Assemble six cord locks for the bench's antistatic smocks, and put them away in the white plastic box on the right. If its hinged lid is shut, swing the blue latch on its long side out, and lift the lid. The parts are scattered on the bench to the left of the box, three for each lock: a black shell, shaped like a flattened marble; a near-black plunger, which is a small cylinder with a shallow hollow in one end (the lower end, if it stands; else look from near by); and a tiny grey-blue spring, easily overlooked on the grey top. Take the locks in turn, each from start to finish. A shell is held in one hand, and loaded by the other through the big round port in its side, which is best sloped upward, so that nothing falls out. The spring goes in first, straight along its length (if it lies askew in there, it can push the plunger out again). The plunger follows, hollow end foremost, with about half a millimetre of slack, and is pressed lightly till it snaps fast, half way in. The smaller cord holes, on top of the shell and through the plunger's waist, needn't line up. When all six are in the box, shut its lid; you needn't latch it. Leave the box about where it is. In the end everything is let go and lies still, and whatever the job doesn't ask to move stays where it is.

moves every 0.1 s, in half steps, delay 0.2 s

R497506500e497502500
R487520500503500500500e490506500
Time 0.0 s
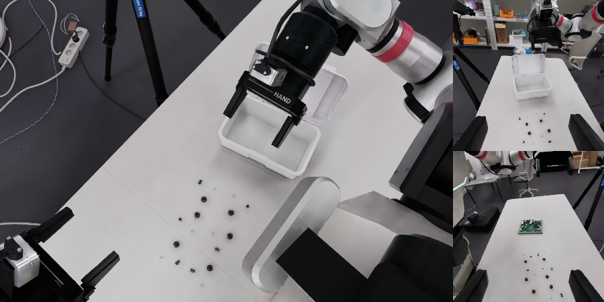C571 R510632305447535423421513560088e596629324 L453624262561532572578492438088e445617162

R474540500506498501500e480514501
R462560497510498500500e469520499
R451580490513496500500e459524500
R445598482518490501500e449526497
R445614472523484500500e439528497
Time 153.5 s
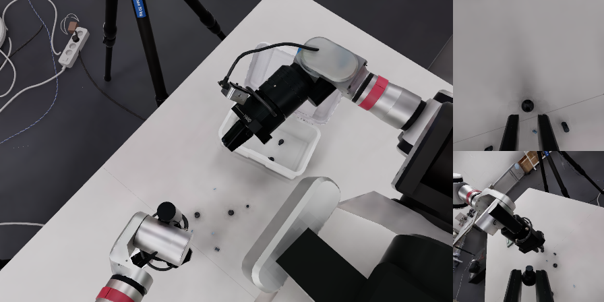C571 R501669310428534439465558573014e596639311 L468728263499600500450500586018e452631210

R553618522578442486490e489452567
R573618547581436487490e489444567
R586604570577432488490e492442560
R591584579567436485490e491446550
R575556576551448487490e494454538
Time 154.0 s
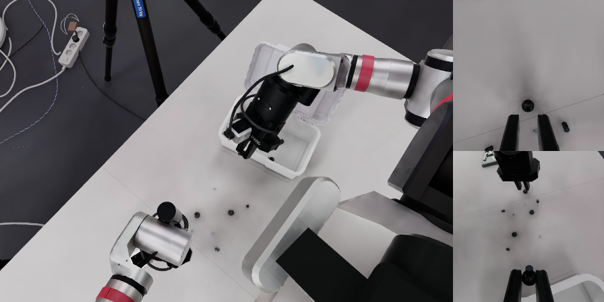C571 R513696316462577449431513571014e593629324 L468728263499600500450500586018e452631211

R550530550529468492490e497470522
R520510522512488496490e499488508
R505502506
hold
hold
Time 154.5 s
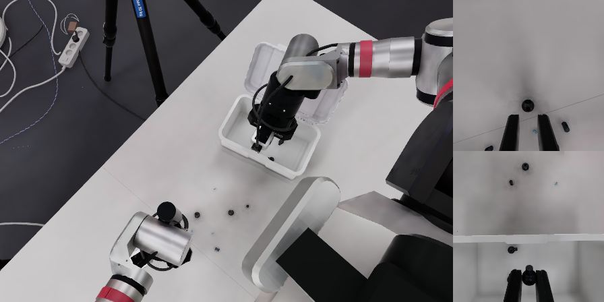C571 R526707328481592467412499548014e592621332 L468728263500600500450500587018e452631211

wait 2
R501512502
R500524500
R500518497
R499518498
R498526501
R499530498
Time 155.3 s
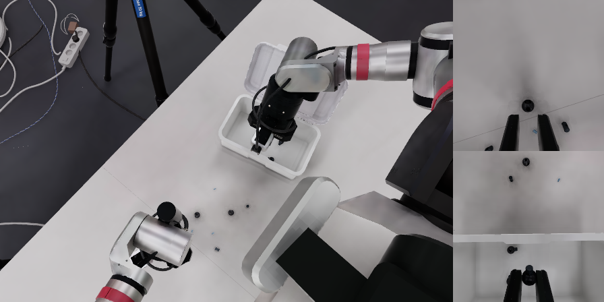C571 R526710328482593467412500548014e591623331 L468728263499600500450500586018e452631211

R499530498
R499530498
R500530500
R500524500
R499524498
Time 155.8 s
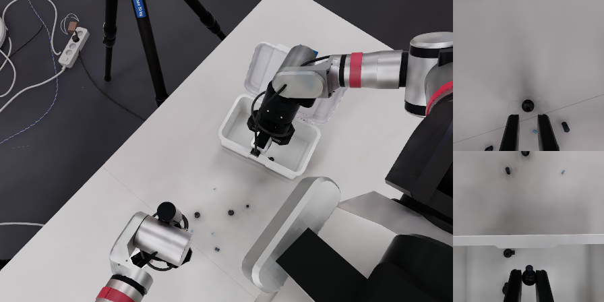C571 R526717328482593467412500548014e589627329 L468728263499600500450500586018e452631211

R499526498
R499530498
R500530500
R499530498
R499530498
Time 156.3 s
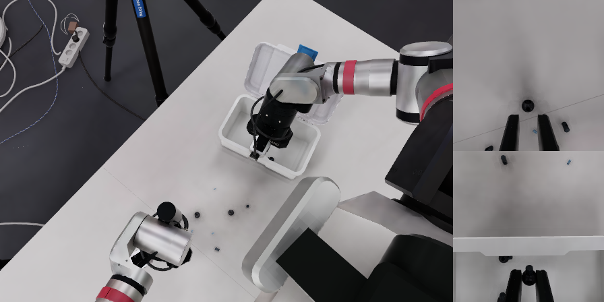C571 R526725328482593467412500548014e586631327 L468728263499600500450500587018e452631211

R499524498
R498520501
R498522501
R499514498500500500514
R498506497500500500514
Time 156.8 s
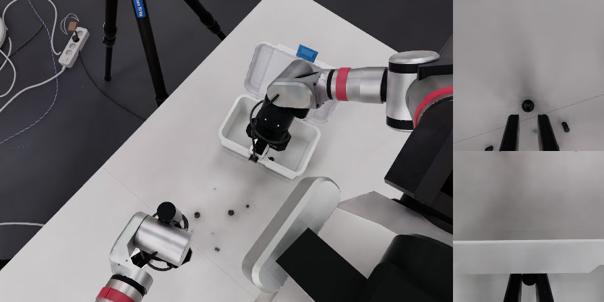C571 R526731329482593467412500547014e583634325 L468728263499600500450500587018e452631211

R499500498500500500511
hold
hold
hold
hold
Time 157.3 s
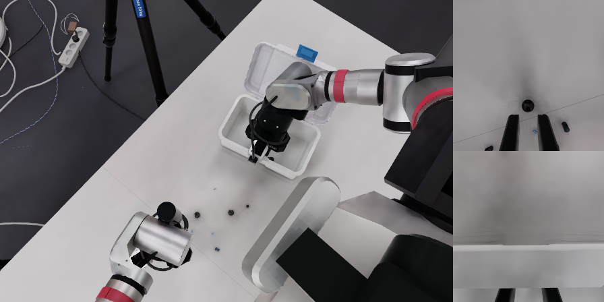C571 R526731328482593467412500547027e582634325 L468728263499600500450500587018e452631211

R500490500
R500478500
R504470502
R505470503
R504480502
R503480500500500500490
R503476500500500500490
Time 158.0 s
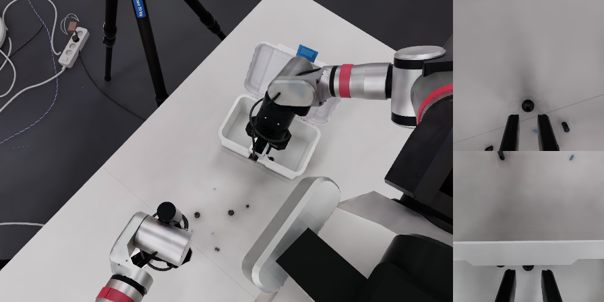C571 R526725328482593467412499547027e585631327 L468728263499600500450500587018e452631211

R502472503500500500494
R503470500
R503470500
R503470500
R501480502
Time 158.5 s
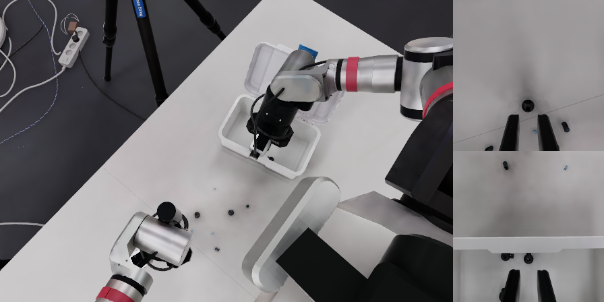C571 R526719328482593467412499547017e588628328 L468728263499600500450500587018e452631211

R500478500
R502474499
R501470502
R503470500
R501470502
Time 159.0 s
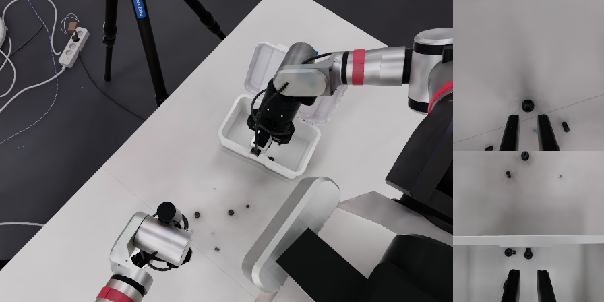C571 R526713328482593467412499547017e590625330 L468728263499600500450500587018e452631211

R503470500
R503480500
R503492500
hold
hold
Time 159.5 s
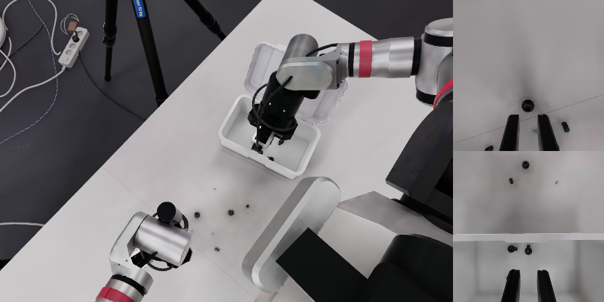C571 R526707328482593467412499547017e592621332 L468728263499600500450500587018e452631211

hold
L500506500500500500510
L500510500500500500510
L503512500500500500506
L504512499
L504508499
L504508499
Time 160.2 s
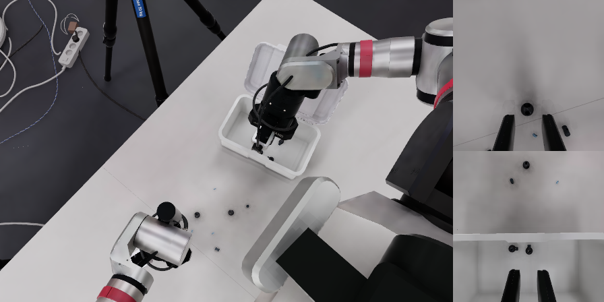C571 R526707328482593467412499547017e592621332 L468730263499600500450500586028e453632211

L503510500
L503512500
L504510499
L504510499
L503510500
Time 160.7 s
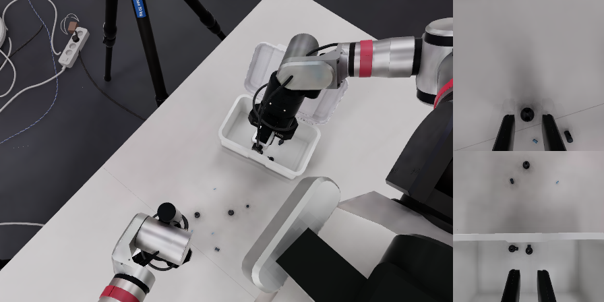C571 R526707328482593467412499547017e592621332 L468732263499600500450500586028e454633211

L503512500
L504512499
L504508499
L504506499
L503504500
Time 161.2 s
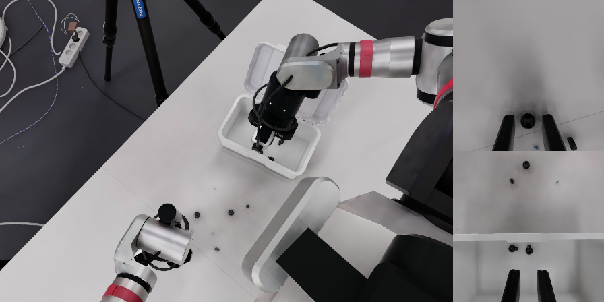C571 R526707328482593467412499547017e592621332 L468734263499600500450500586028e455634212

L503504500502500499482
L504502502502500499482
L503502500500500500489
hold
hold
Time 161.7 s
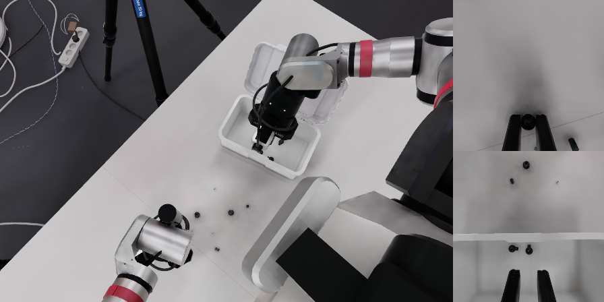C571 R526707328482593467412499547017e592621332 L468734263499600500450500587014e455634212

hold
L502500499500500500505
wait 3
L500488500500500500490
L500476500
L496478501
L494476505
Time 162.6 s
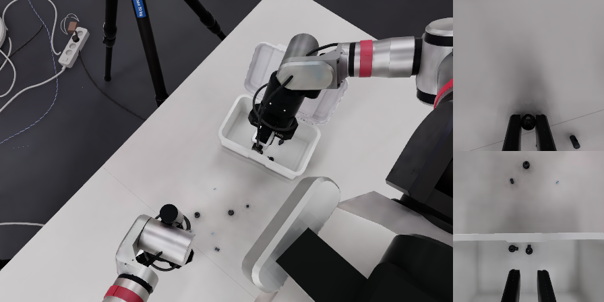C571 R526707328482593467412499547017e592621332 L469733262500600500450500587014e455634211

L494472505
L494476505
L495488504
L497496502
L497496502
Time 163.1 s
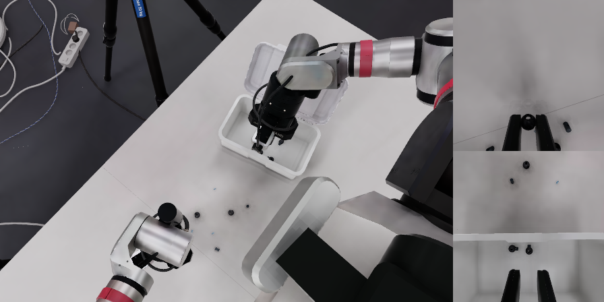C571 R526707328482593467412499547017e592621332 L468728262499600500450500587014e452631210

L497496502
L495496504
L497498502
hold
hold
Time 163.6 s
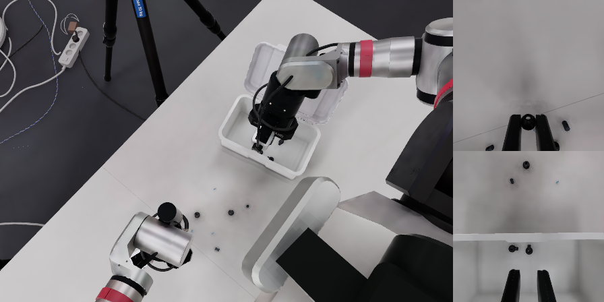C571 R526707328482593467412499547017e592621332 L468728263499600500450500587014e452631210

hold
L497500502503500500490e500500497
L495502509507500499490e498502491
L492502516514502499490e498504481
L485502522522504498490e496506470
L476500527527504499490e495508461
L467496529532506502490e494508454
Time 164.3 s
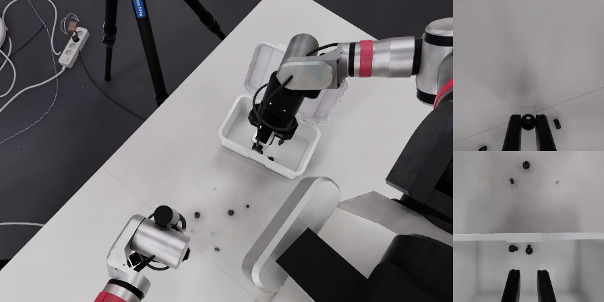C571 R526707328482593467412499547017e592621332 L466728266500600508451493587014e451631207

L460488530537508504490e495506445
L451480529542510508490e496506440
L441470526544512514490e498502433
L437460517545514518490e500500429
L432448511546518522490e500496426
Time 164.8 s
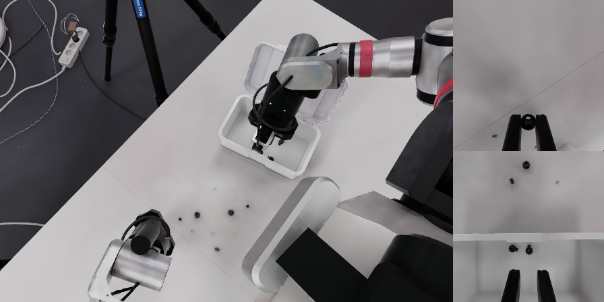C571 R526707328482593467412499547017e592621332 L456724274497592540459462583014e450633194

L432436498542520528490e503492423
L436426490542524533490e505486422
L445418479541528536490e505482422
L454414468538530541490e506476424
L469412461535534544490e508472427
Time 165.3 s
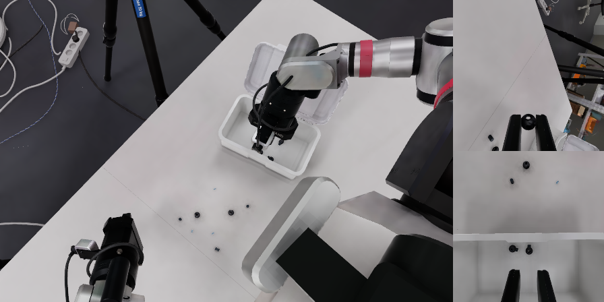C571 R526707328482593467412499547017e592621332 L439708276489566575489425565014e450631176

L488414453529538543490e509468431
L502418448525538544490e509464434
L516424444524540543490e510462441
L530432441520542541490e509462447
L538442439514544537490e508460453
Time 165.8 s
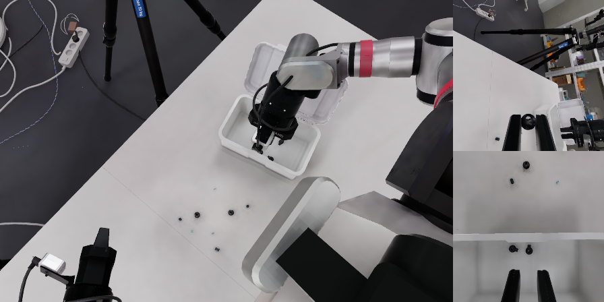C571 R526707328482593467412499547017e592621332 L435685266497538593539415536014e452623158

L545452441512542534490e507462461
L546462443511540530490e507464467
L546470446507536525490e506468472
L541476452503532520490e504470476
L536482459504526515490e502476483
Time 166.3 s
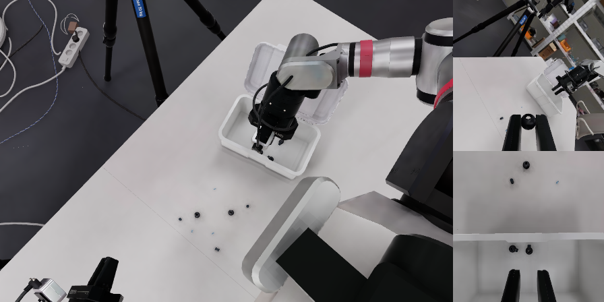C571 R526707328482593467412499547017e592621332 L445671251523529593572430504014e454614148

L526490469503520510490e501484489
L516496482501512507490e502490493
L507498492e502496496
L505500496
hold
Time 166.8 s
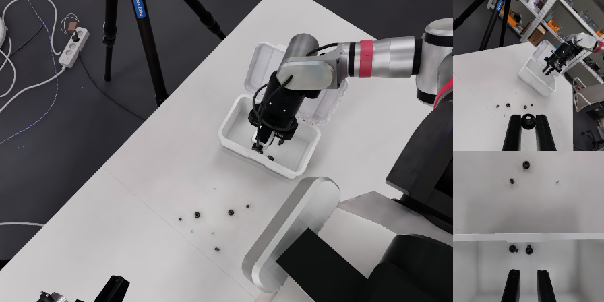C571 R526707328482593467412499547017e592621332 L452668244536530589578439489014e454609144

hold
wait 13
R484496482500486503500e488506502
R447482440503446510500e458520505
R405462394510400523500e421532507
R387442373519372531500e393532506
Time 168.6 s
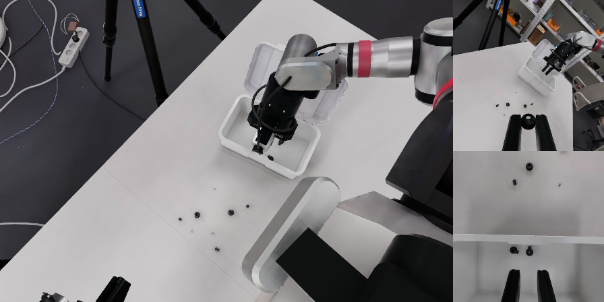C571 R523706323486593465405497532017e587622332 L452668243536530588578439489014e455609144

R394432382526368533500e383522504
R415434409527386527500e393510501
R446454445519426518500e428502499
R477480477509470508500e469500499
R496498495504494502500
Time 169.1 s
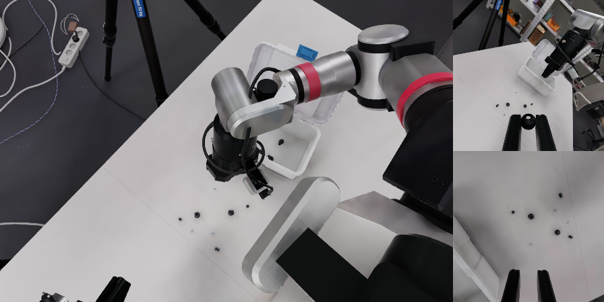C571 R501691298495597474426479436017e567627333 L452668243536530588578439489014e455609144

hold
hold
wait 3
R497502500e499502498
R496506501501494502500e498504497
R491514505501488504500e495508494
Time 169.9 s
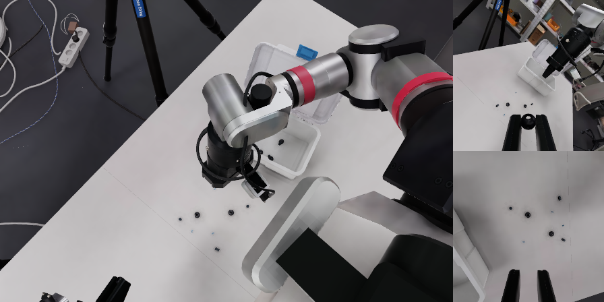C571 R500691298495597476428480434017e563628332 L452668243536530588578439489014e455609144

R488522504502482506500e493512491
R484530505505476506500e490514487
R482536504506472508500e486518483
R481540505506468508500e485520481
R482544504509464508500e484520480
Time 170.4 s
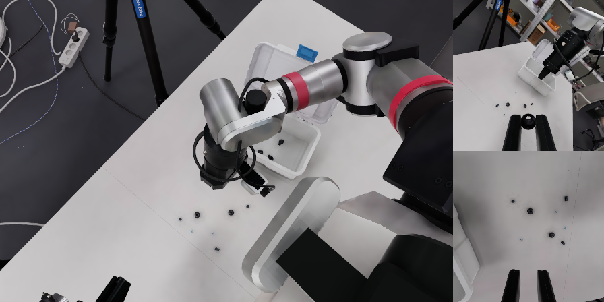C571 R497697299494598479443480420017e561630330 L452668243536530588578439489014e455609144

R482548504511460507500e484522477
R484548502509456505500e482522474
R486550501509456505500e483522472
R490552500509454505500e483522472
R493552498511452504500e483520472
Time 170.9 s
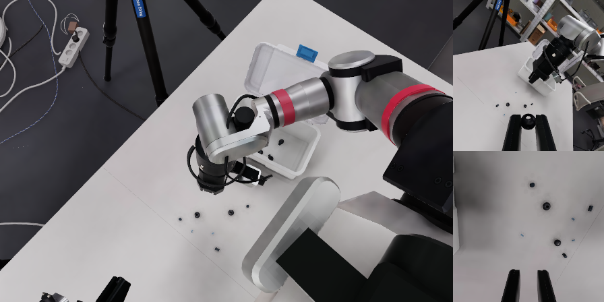C571 R493708301495599485475484404017e557635325 L452668243536530588578439489014e455609144

R493548498511454501500e483520472
R495546497510454500500e482518471
R498542497510456500500e486516473
R499538496508460501500e489514476
R501534494507462499500e490512477
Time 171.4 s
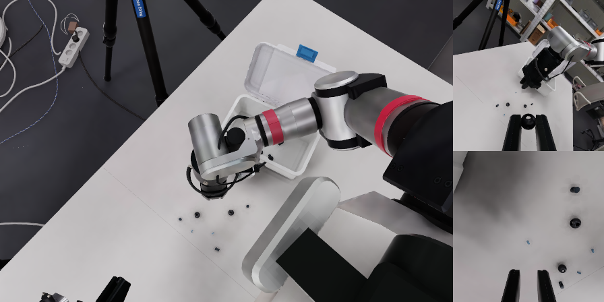C571 R491720301498600493519494402017e553640318 L452668243536530588578439489014e455609144

R502530496506468498500e489510480
R501524494504474499500e492508483
R500516497504482499500e496506488
R502510499502490499500e497504492
R502506499e498502497
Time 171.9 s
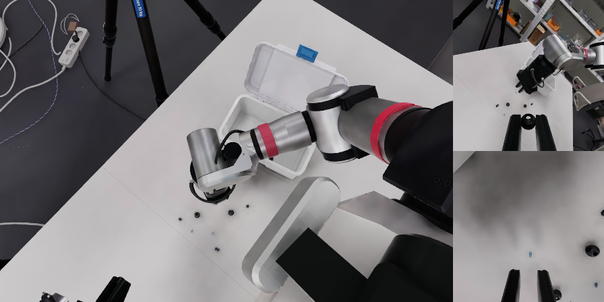C571 R491727300499600499547499412017e551643313 L452668243536530588578439489014e455609144

hold
hold
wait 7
R499510498
R498518497
R496520498
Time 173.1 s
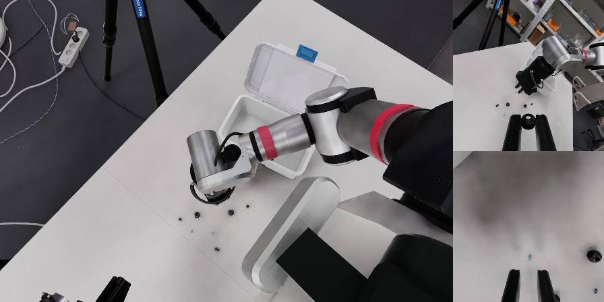C571 R491729300500600499550499413017e550643312 L452668243536530588578439489014e455609144

R494520499
R494514502
R496510501
R497510502
R497508502e491494505
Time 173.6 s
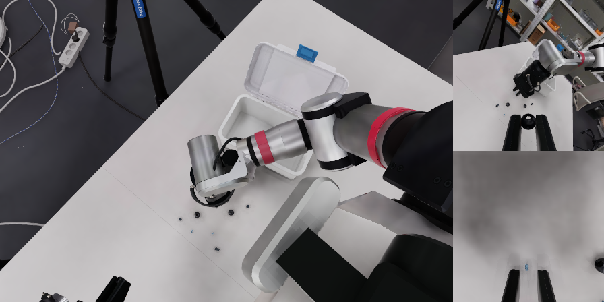C571 R490733299500600499550499413017e548644309 L452668243536530588578439489014e455609144

R498506504e491492507
R498502507
R501500507
R501500507503500500488
R501500507503500500488
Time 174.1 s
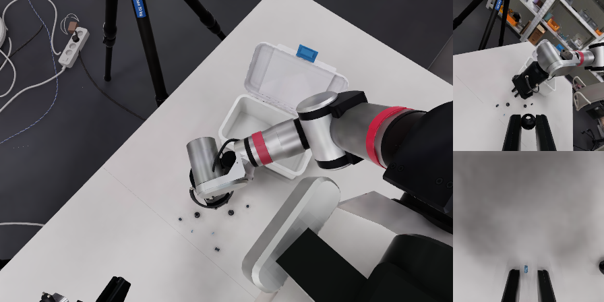C571 R490735298500600498550499414017e547643310 L452668243536530588578439489014e455609144

R501500507503500500494
R501500507
R501500504
hold
hold
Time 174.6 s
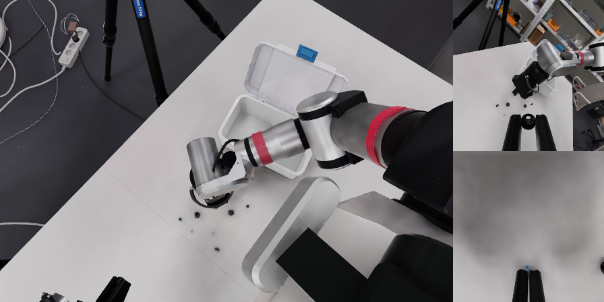C571 R490735299500600500550500414001e547643310 L452668243536530588578439489014e455609144

R501492502
R501482502
R500478497
R499478496
R500478497
R500476497
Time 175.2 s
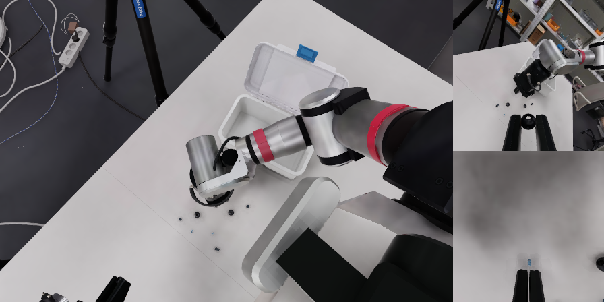C571 R490732299500600500550501414001e548643311 L452668243536530588578439489014e455609144

R500486497e498490514
R499496496e495492509
R498498497
R498498497
R498498497
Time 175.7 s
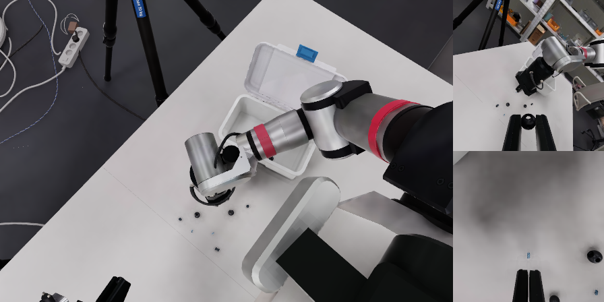C571 R491729299500600500550500414001e548641314 L452668243536530588578439489014e455609144

R498498497
R498498497
hold
R499500498498500501516
R499500498500500500516
R500500500500500500510
